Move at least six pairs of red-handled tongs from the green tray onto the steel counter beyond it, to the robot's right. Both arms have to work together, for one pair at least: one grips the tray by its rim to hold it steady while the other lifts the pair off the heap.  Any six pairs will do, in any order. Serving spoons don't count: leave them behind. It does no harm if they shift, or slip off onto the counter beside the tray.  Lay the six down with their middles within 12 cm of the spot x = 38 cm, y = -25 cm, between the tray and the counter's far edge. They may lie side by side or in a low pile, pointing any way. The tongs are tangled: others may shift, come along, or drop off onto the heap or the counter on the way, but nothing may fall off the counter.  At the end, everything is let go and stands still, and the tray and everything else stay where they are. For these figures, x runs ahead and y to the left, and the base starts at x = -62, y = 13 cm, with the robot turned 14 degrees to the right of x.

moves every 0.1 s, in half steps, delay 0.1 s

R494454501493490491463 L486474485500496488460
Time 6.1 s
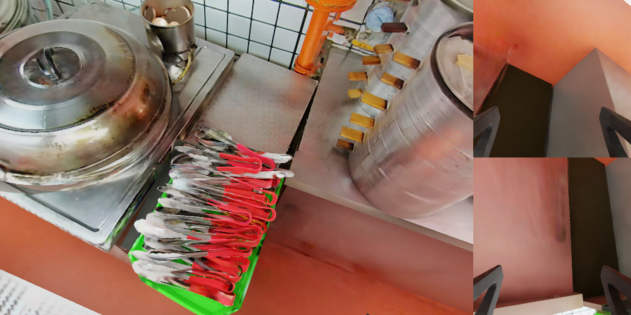C560 R598727255484565574402498481089e653735175 L493749242503595530402509482089e444723159

R486410502485482483463 L473448471500494474460
R479386505486476477477 L461434467503490468463
R468402509496472485500 L463434467505490470483
R483436505497484491500 L477456480503494482500
R498466498495496495500 L489480494499496494500
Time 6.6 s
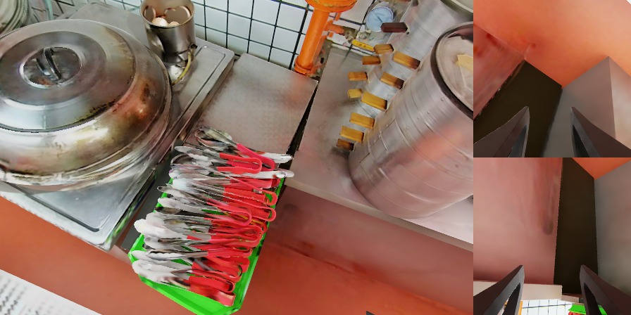C560 R594705256481573566407508465051e655717190 L486736235522592532407530477036e447727151

R505486493490502490500 L500492498
R493450503495490495500 L489466484500496486500
R495450503495490495500 L486464485500496486500
R500460498497498493500 L491478494501496492500e513454474
R505482493491502490500 L498492500
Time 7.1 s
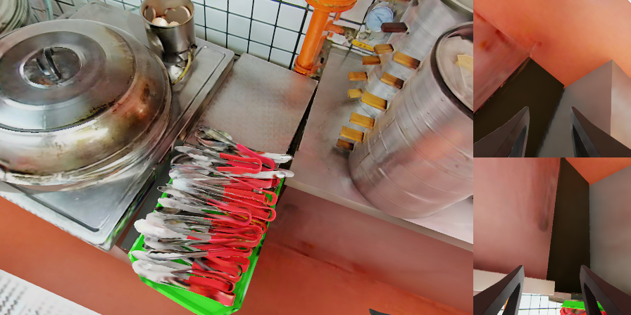C560 R593700255482576563409511460051e655705191 L485733233527591532410536476036e449721146

R495448503495490495500 L489466484498498487500
R495448503495492495500 L488464486498496487500
R498460498497498493500 L489478494499494494500
R503482492491502490500 L496492497
R495448505495492495500 L490462486500498486500
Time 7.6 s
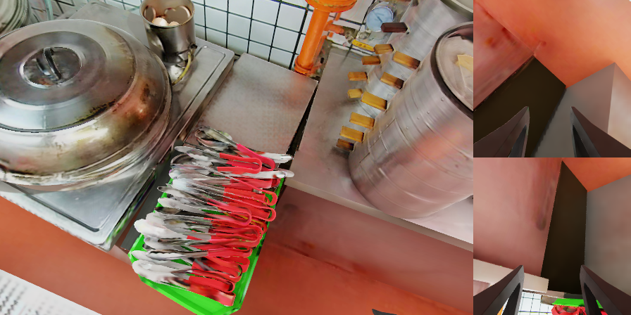C560 R592694255485580559411515456051e655692192 L483730231531589532412540474036e452712141

R495448503495492495500 L490460488502498486500
R498462498495496493500 L490476496501496492500
R503484492491500492500 L498490498
R493448503495490495500 L490458486500496488500e518468487
R495448503495492495500 L490458488502496488500e520472489
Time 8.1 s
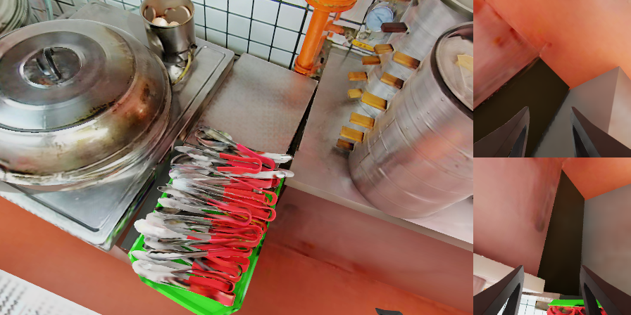C560 R591685256486583553415517450051e655677194 L482725228540586532417548473036e455703138

R500462498493498491500 L490470498503496494500
R490444500495488491500 L488458496502496486500
R493440503497492493500 L491458494502496486500
R502452498497500491500 L494474499501496494500
R490444500491490490500 L491462492500496486500
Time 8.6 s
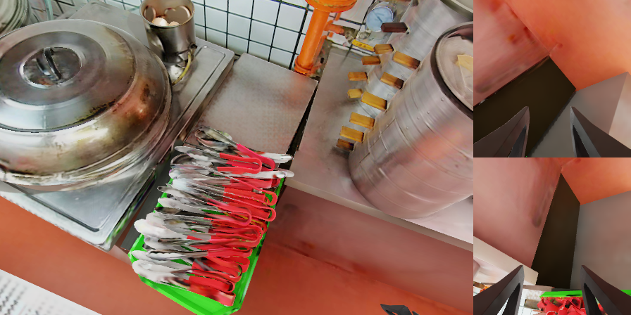C560 R590677256489586549419521445051e655663198 L479721227544583533421554470036e459697136

R493444503493492493500 L493456495502498486500
R500446498501496494500 L494474499501496494500e522472502
R508480491497502495500 L500490500e524484502
R494446501491490490500 L490456498504496489500
R496446499491492490500 L490458498504496489500
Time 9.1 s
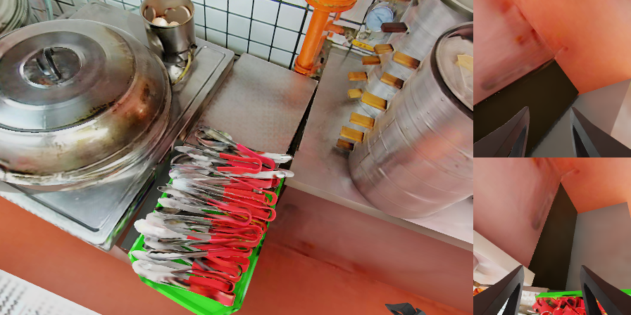C560 R589668256492591541424522439051e653641201 L478714226552578535427561470036e462690135

R492410501494488485500 L488448496501494482500
R488390498489482482500 L489432492500492474500
R485352506491476478500 L483416493501490468500
R483358505492476476500 L489428492499492469500
R488374502486474475500e400292443 L489428490499492469500
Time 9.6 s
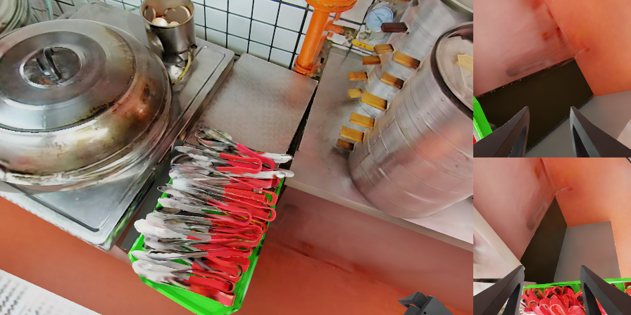C560 R585647256500595533436525427051e646608203 L476697225566563540446577468036e462680134

R488358500478470472500e398322454 L489426494499492469500
R490374496484480475500e415362463 L489434494497492469500e501476494
R489390492489486480500e432398470 L493456495499496482500e505490497
R490426488492492487500e455442480 L494486499
R495464491497496493500
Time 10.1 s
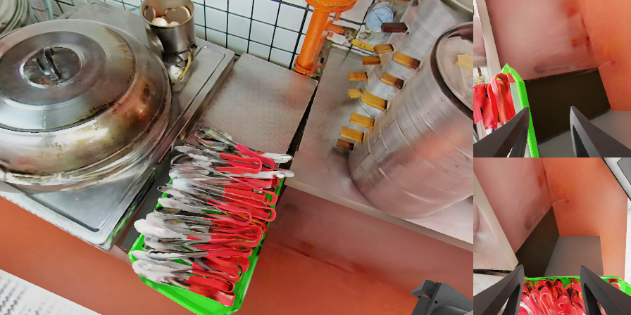C560 R584631257507596526446526420051e637588199 L474686224574552542460585466036e461675133

R499492496
hold
R501502496
hold
hold
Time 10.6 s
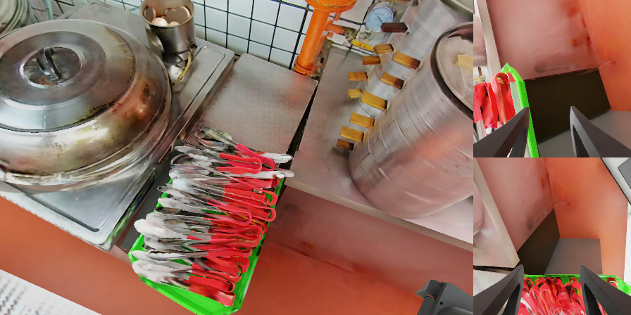C560 R584630256508596527447527419051e634585199 L474686224574552543460585466036e461675133

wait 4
B505501503
B510502506
B515502508
B518503509
B518503509
B519503509
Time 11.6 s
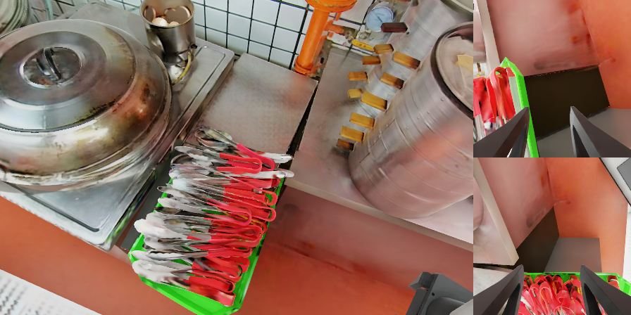C560 R581630261507596527449527418051e633586204 L471686227573552544461585465036e461675135

B518504510
B519504510
B519504510
B519503510
B519503509
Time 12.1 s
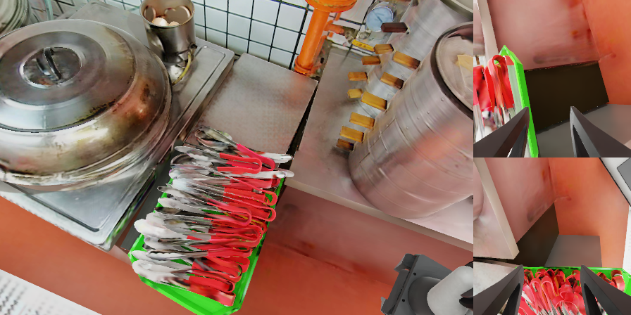C560 R576630268507596527451526417051e629586212 L468686230572552546462585464036e459675139

B519503509
B519503510
B519504510
B519504510
B519504510
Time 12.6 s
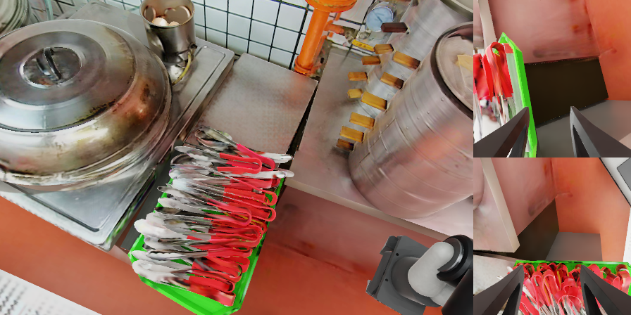C560 R571630275506596527453526416051e626586220 L464686234571552548463585463036e458675142

B519503509
B519503509
B519503509
B518504510
B518504510
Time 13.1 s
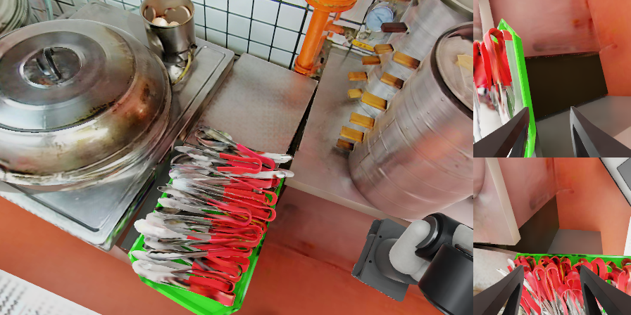C560 R567630280505596527455526415051e623586227 L461686238570552549464585462036e457675146

B518504510
B519503510
B519503509
B519503509
B519503509
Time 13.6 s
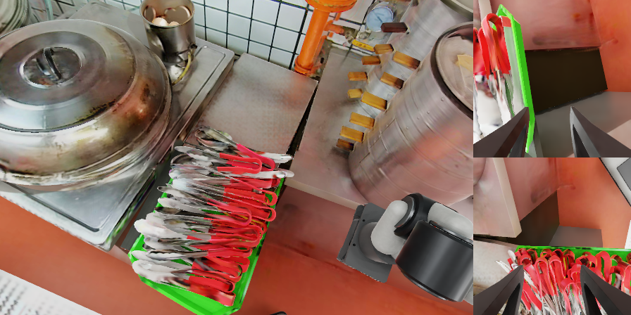C560 R562630287505596527457526414051e619586235 L457686241568552551465585461036e455675149

B519503510
B519504510
B519504510
B519504510
B519503510
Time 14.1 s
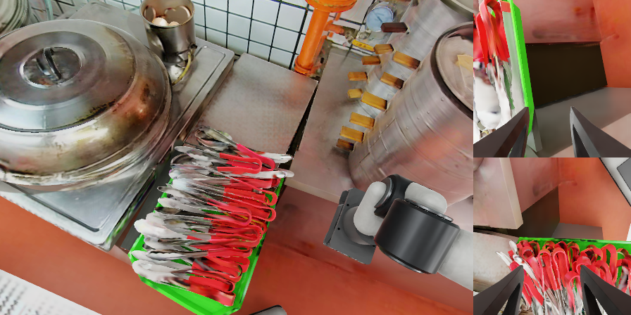C560 R556630293504596527460526412051e615586243 L452686245567552553466585460036e453675153

B519503509
B519503509
B519503509
B519503510
B519504510
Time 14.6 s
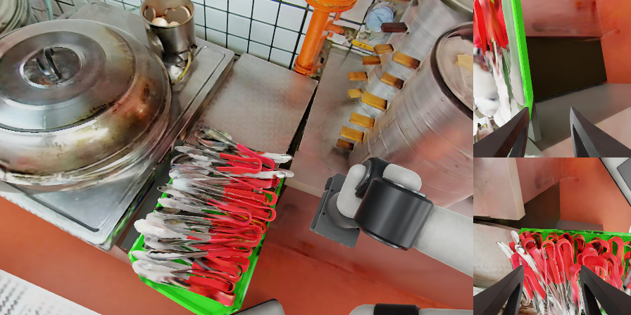C560 R551630299503596527462526411051e611586251 L448686248566552555467585459036e452675156

B519504510
B519504510
B519503510
B519503509
B519503509
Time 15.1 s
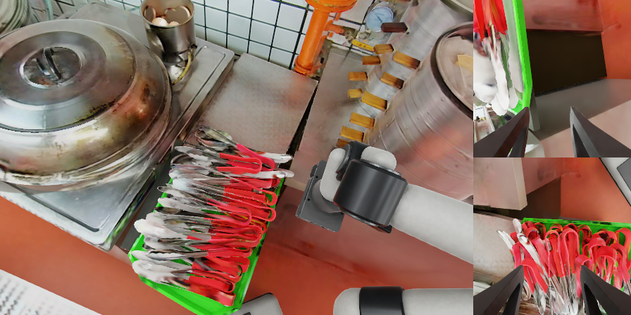C560 R546630305503596527464526410051e607586257 L444686251564552556468585458036e450675159

B519503509
B519503510
B519503510
B519504510
B519504510
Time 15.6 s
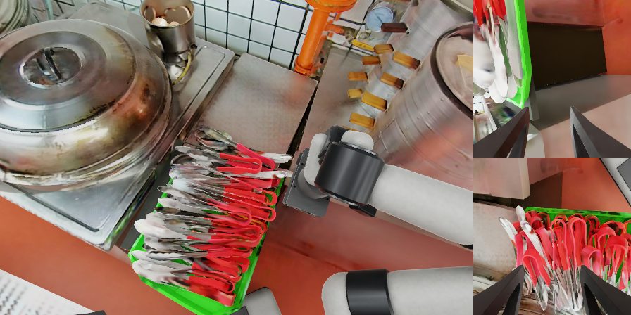C560 R540630311502596527467526410051e603586266 L440686255563552558469585458036e448675163

B519504510
B519503509
B519503509
B519503509
B519503510
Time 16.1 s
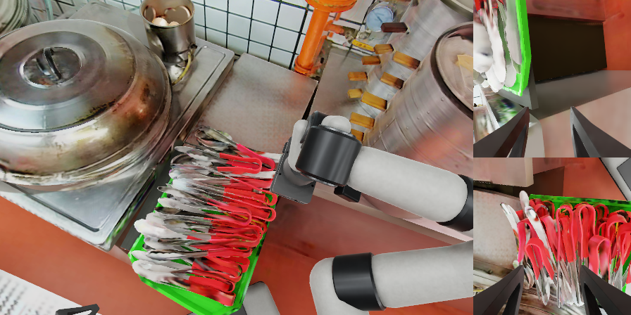C560 R535630316501596527469526409051e598586272 L436686258561552560470585457036e446675166

B519503510
B519503510
B519503510
B519503509
B519504509
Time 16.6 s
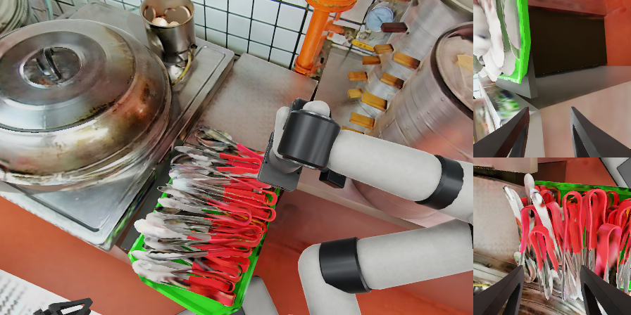C560 R529630322500596527471526408051e594586279 L432686261560552561471585456036e444675169

B514503507
B509502504
hold
hold
hold
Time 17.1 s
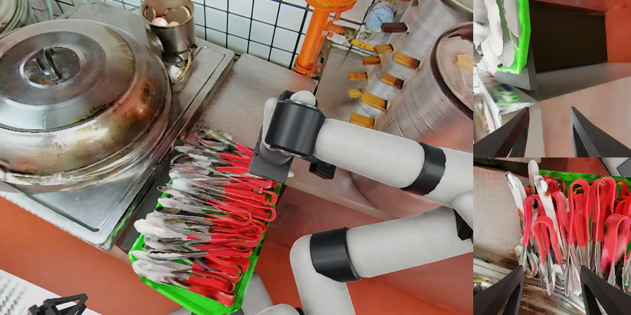C560 R526630324500596528472526408051e591584281 L429686262559552562471585456036e443674171

hold
Re496472480
Re493448463
R496490498e490436457 L500494500
R496482500e485434457 L497488501
R497486501e484436461 L497486501
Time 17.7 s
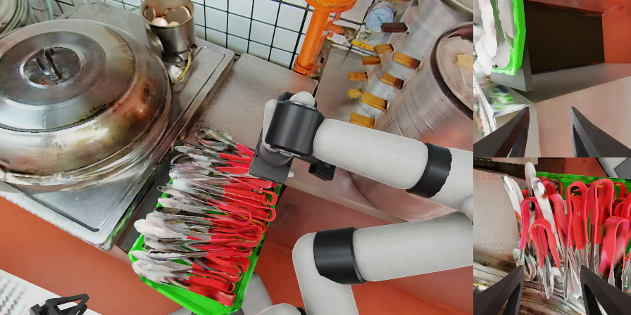C560 R526632324500597526472525407051e590577277 L429688262559553561471584454036e444673172

R497488501 L497486501
R497488501 L499486502
R497494501 L500492500
R499496502 L500494500
R499496502 L502496501
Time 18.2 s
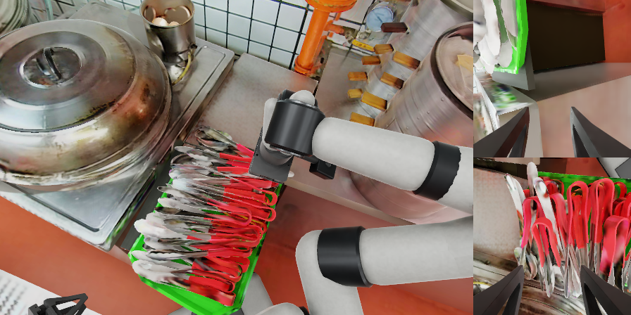C560 R526630324501596527472526408051e588571273 L429687262559553561471584455036e444671173

L500496500
L500496500
L502494501
L502494501
L502494501
L500494500
L500494500
L500496500
L500496500
R490514475493496496500 L531496500500504496500
R481530453485492490500 L563498499498508490500
R483532454485494490500 L563498498498508490500
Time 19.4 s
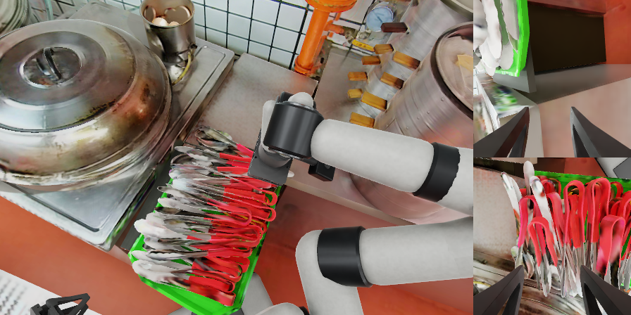C560 R523633319502598522477522405051e586571274 L436687262563552558472585455036e446672171

R489536454483496489500 L557498497498506490500
R483536447481492489500e473498523 L565498498498508490500
R485532453483492489500e478504527 L559498498500506491500
R488534456483496489500 L557500497498506490500e530514493
R483530456486494489500 L562502497496506489500
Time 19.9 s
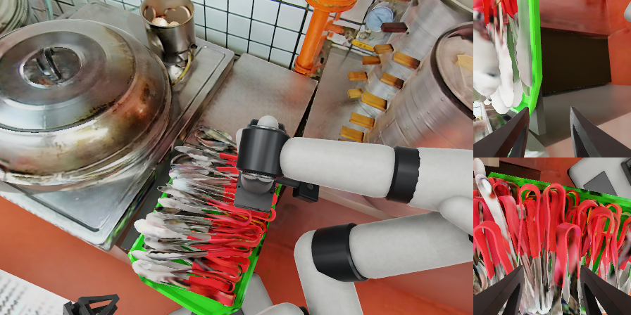C560 R519642306509599508484509402051e581570278 L451687262570548553475586456036e451673169

R484528459487492489500e471500524 L557498497498506490500
R490518475491496496500e489512528 L530498499498504495500
R495514482494498495500 L525500499497502496500
R493512479494498495500 L530502499497504496500
R493512479494498495500e485508522 L530500497498504495500
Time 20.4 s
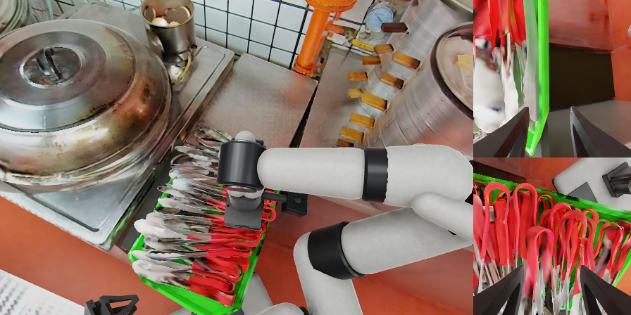C560 R517646300514599501487503401051e576571282 L460687261573546550476586456036e455675168

R491510482493496496500e492516530 L522500500
R497508488494498495500 L520498501500502496500
R497506488495498496500 L518498500
R497504488e497512521 L514498498
R495504488496498498500e500518527 L513498500499500497500
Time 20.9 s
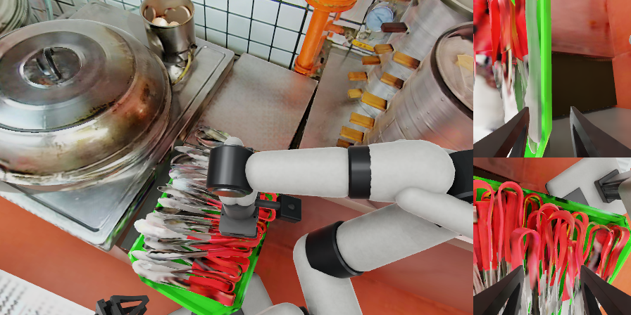C560 R515649296516599497489499401051e574572285 L464688261575545548476587456036e457676167

R499506493 L513500500
R498504490496498498500 L513498500498500495500
R499502493 L509498500
R500500496e497508514 L506498501
Re498508513 L504496500
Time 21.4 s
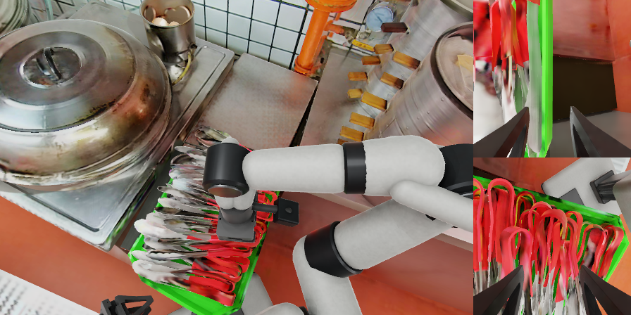C560 R514650295516599495490497401051e573574288 L466688261576544547477587455036e458676167

L503496499
L503496499
L502496501
L502496501
L502496501
L502496501
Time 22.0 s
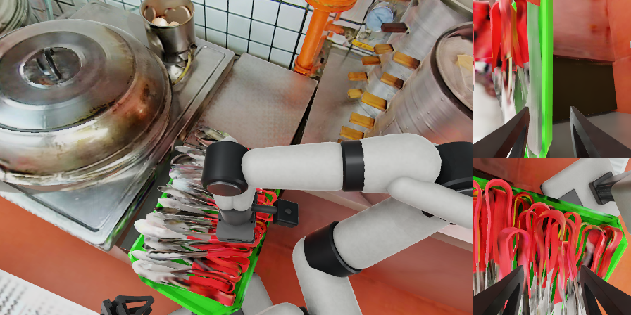C560 R515650295517598495490497401051e573575289 L466688261576544547477587455036e458676167

L502496501
L502496501
L502496501
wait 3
R504528500 L515506510
R507558499 L531514519
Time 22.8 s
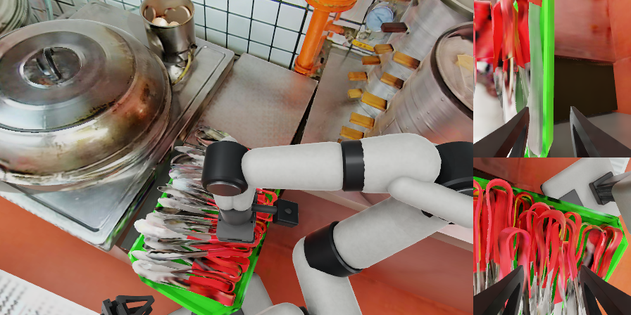C560 R515653295516599496491498400051e573575289 L469689262577544547479586454036e459677167

R508560497 L529512519
R510548498 L519508516
R507548499 L519510516
R508540497e498516521 L521510517
R506526496e499516520 L521508517
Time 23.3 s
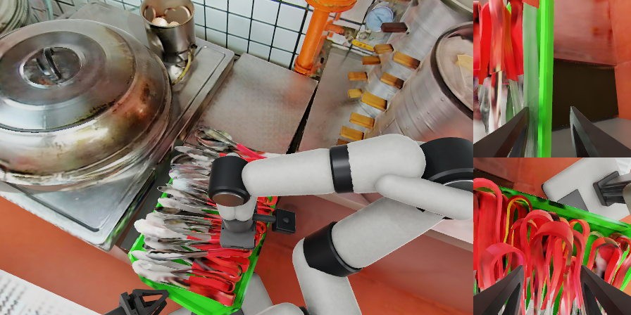C560 R517664295517598496491498400051e573577292 L475693266577544547479586454036e462680168

R502512496498502499460 L510502512502502501464
R500502500500500500460 L502498505502502501464
R500500500500500500464 L496498503501500503480e504506506
R500500500500500500466 L497500501501500503491e506504505
R500500500500500500466 L497502501499500502491
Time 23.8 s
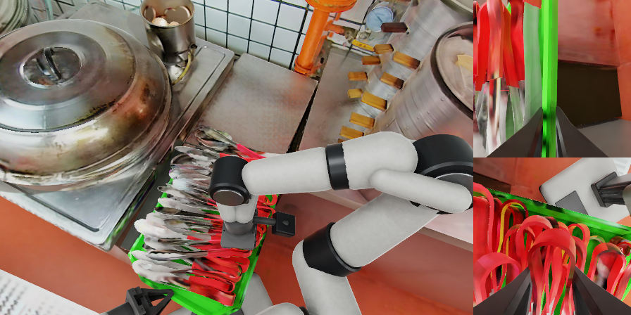C560 R517666294517598495490496401035e573578293 L476693267577543547479587455010e463682170

R500500500500500500466 L499500502499500502491
R496476503
R492454503
R489432504504500500490
R493428501508502502490
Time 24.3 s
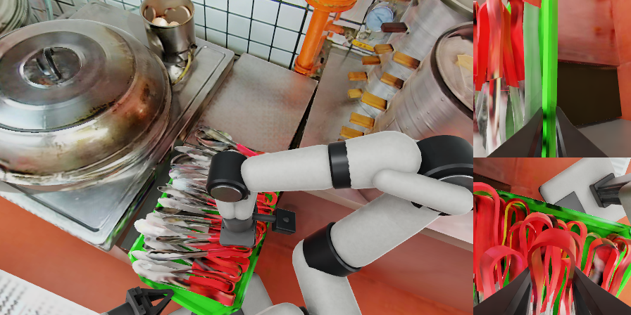C560 R516657295518598496490498401035e573577291 L476693267577543547479587455010e464683170

R496434500508502502490
R496456498
R499468506504502502490
R501470512
R499468515504502502490
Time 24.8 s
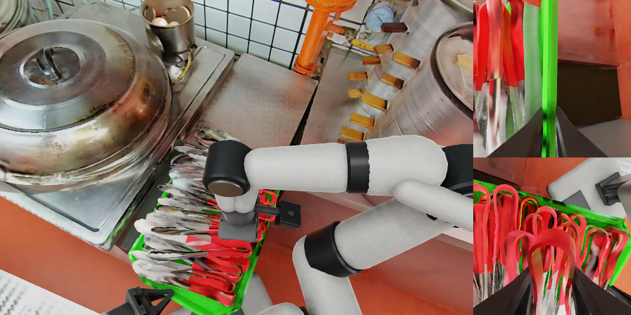C560 R516648296517598500489502401035e574574287 L476693267577543547479587455010e464683170

R500476513
R503482508502502501490
R499484506
R501486507
R501486507502502501490
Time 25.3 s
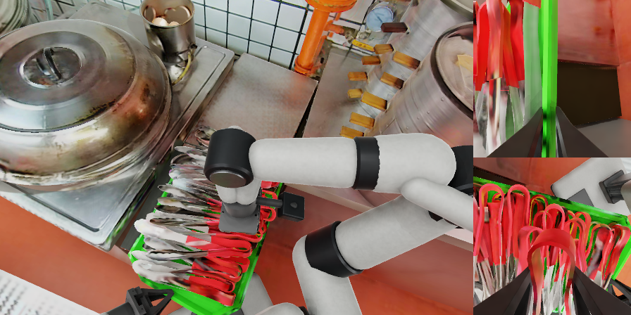C560 R516643299517599503488505401035e575574287 L476693267577543547479587455010e464683170

R500486504e501494494
R502488505
R501488507
R500492504
hold
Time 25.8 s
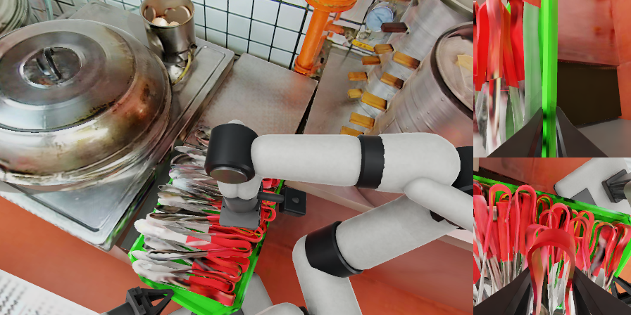C560 R516641300516599503488505401035e575574287 L476693267577543547479587455010e464683170

hold
hold
hold
hold
R497500530505504504490
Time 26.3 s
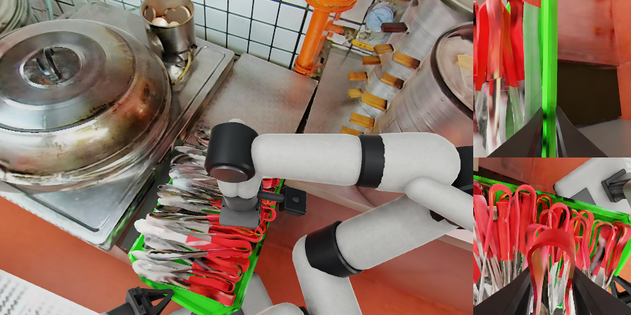C560 R516641300516599503488505401035e576575288 L476693267577543547479587455010e464683170

R495502560509508509490
R494504575511510510490
R495504547506506505490
R495504547505506507490
R493504564509506509490
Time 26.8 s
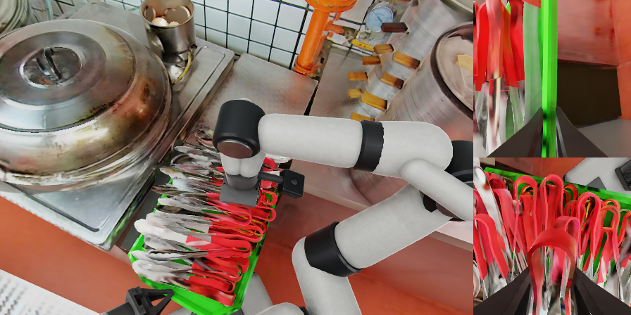C560 R515641313511599508481510402035e577579292 L476693267577543547479587455010e464683170

R493504577510508512490e507516517
R498506546505506507490e503502504
R493502541505504507490
R492498558511506510490
R490502575512508512490
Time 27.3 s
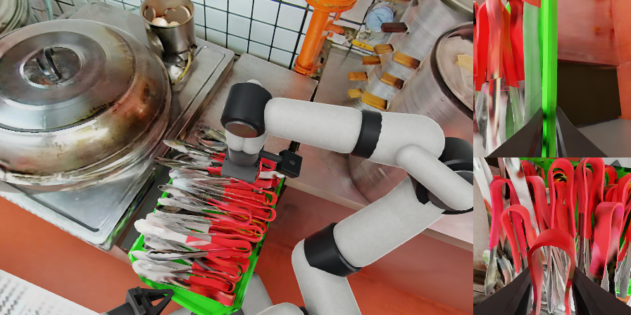C560 R514642328504599515474515405035e578582296 L476693267577543547478587455010e464683170

R493504546505504507490
R493506546505506507490e496500505
R492504558508506511490e496496503
R494500575513508511490
R492498543505504507490
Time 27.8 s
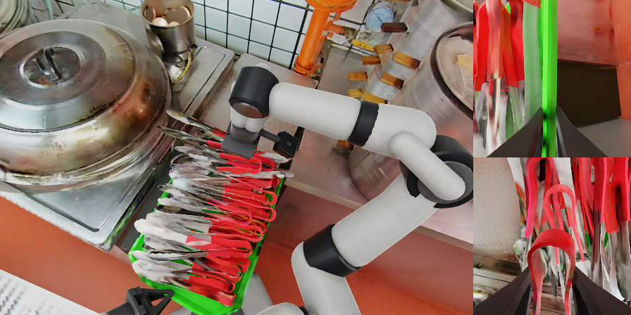C560 R513643344497597522467520408035e578586299 L476693267577544547478587455010e464683170

R499506544505504507490
R500508560509506509490
R501508574510510512490e496504509
R500506545505506507490e493494501
R503504544506504505490
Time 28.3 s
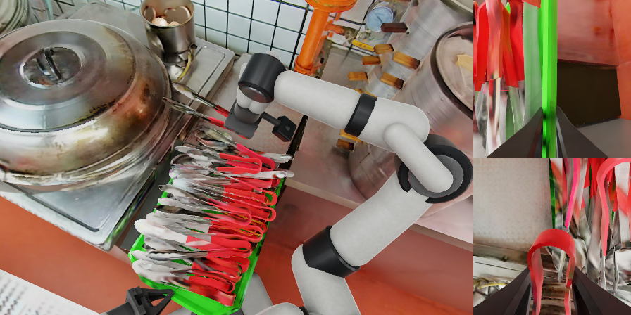C560 R514645358493596528459523412035e578589302 L476693267577544547478587455010e464683170

R500498558511504510490
R509506573512510512490
R508514542505506507490
R511510546508502502490
R515506561513500500490
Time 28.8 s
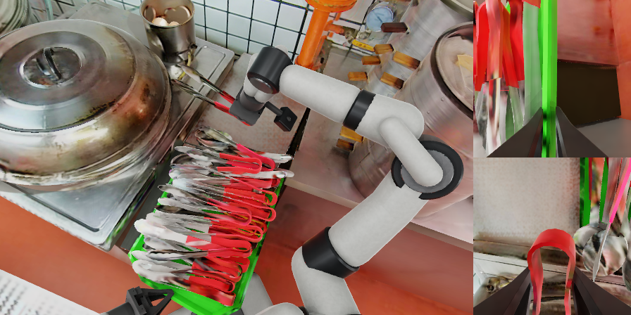C560 R516647371489593535455526415035e578592304 L476693267577544547478587455010e464683170

R521510571512502499490
R512516539
R515512538508496493490
R521510553512494490490
R531514564514496489490
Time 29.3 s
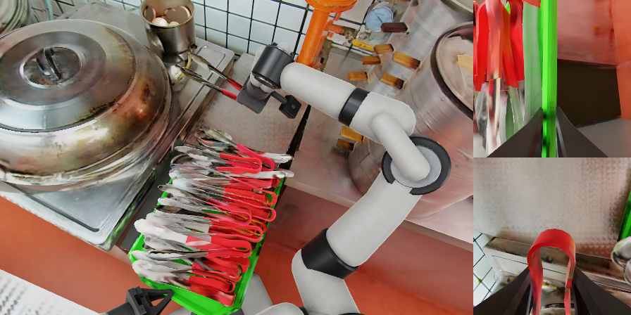C560 R522649385493590543456536418035e576593306 L476693267577544547478587455010e464683170

R517514537508496493490e481488502
R517514533506496492490e473470496
R524506545512494490490
R529504554514492489490
R518502536508496493490e466474497
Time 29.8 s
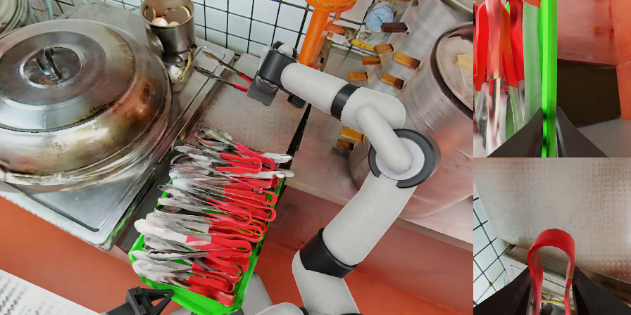C560 R531655397499586550461546420035e571591307 L476693267577544547478587455010e464683170

R520502532508496493490
R525500544513492491490
R547510554512496488490
R529516532505498494490
R523518529506496492490
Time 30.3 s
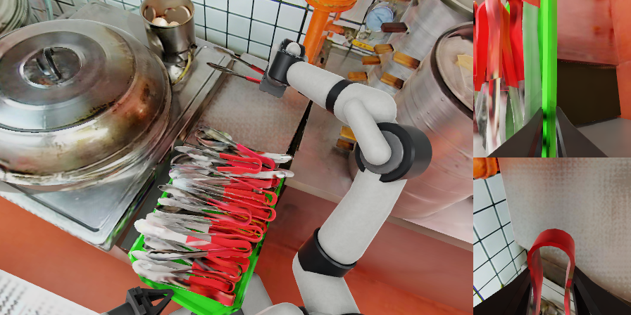C560 R540658407505583556466554423035e567591309 L476693267576544547478587455010e464683170

R531514542510492489490e509530518
R545516553512494488490e514540520
R528518529506498496490
R522520529507496495490
R527512545512494490490
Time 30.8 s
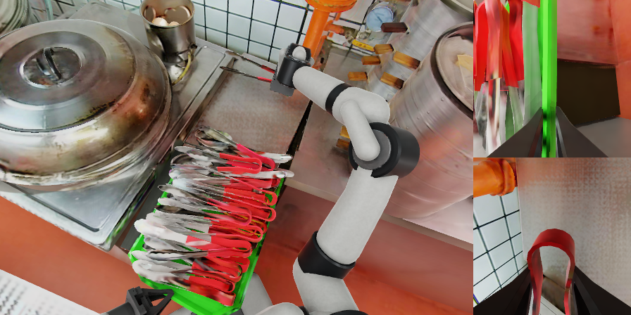C560 R548663416508578562474561425035e567597313 L476693267576544547478586455010e464682170

R541514556515494487490
R529518532508496493490
R522532527505498494490
R521536539508496493490e494554517
R525534539508496493490e494556517
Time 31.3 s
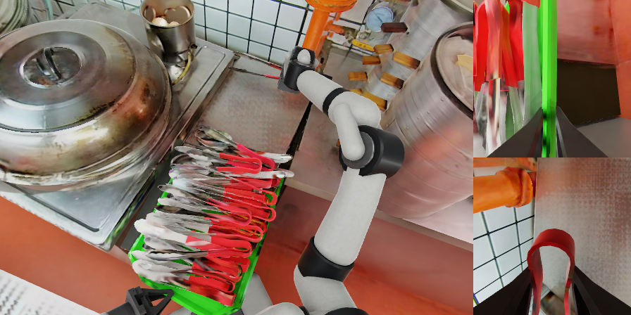C560 R557667427514571569481570431035e566606317 L476693267576544547478587455010e464682170

R509560522
R499570520
R493552514
R488536507
R487522509
